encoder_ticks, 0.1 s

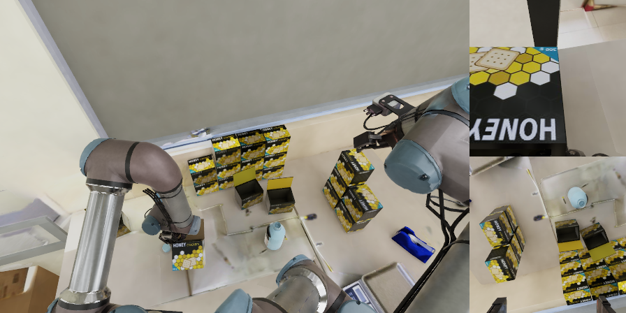R joints 45 -126 110 -95 -71 -41, 372 -359 858, 48 -4 -88, 7 100 0, 87. L joints 84 -31 119 -158 -95 -11, 395 310 144, -35 -4 -94, -6 100 -2, 9. Camera -62 11 1339, 65 0 -76, -1 -100 -1
2562,616,3295,972,1244,1587,87,3003,1696,3401,254,962,1918,9

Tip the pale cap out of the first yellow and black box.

2562,616,3295,972,1244,1587,87,2878,1755,3492,-164,1041,1799,0
